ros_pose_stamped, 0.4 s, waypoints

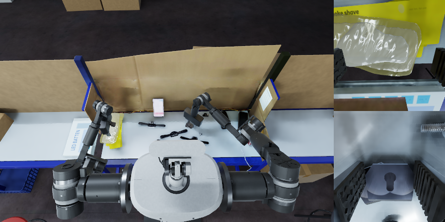R 564 -152 14, 3 3 -100, -65 -76 -4, 43. L 474 426 114, -2 1 -100, -100 1 2, 80. Camera -171 21 1281, 56 1 -83, -1 -100 -2
right_pose: {position: {x: 0.5635, y: -0.1523, z: 0.0136}, orientation: {x: -0.937, y: 0.349, z: -0.006, w: 0.021}}
right_gripper: {position: 0.0431}
left_pose: {position: {x: 0.4744, y: 0.4258, z: 0.1144}, orientation: {x: 0.702, y: -0.712, z: -0.009, w: 0.002}}
left_gripper: {position: 0.0800}

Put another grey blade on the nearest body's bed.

right_pose: {position: {x: 0.5622, y: -0.1517, z: 0.0228}, orientation: {x: -0.937, y: 0.348, z: -0.007, w: 0.019}}
right_gripper: {position: 0.0385}
left_pose: {position: {x: 0.4742, y: 0.4258, z: 0.1141}, orientation: {x: 0.702, y: -0.712, z: -0.008, w: 0.003}}
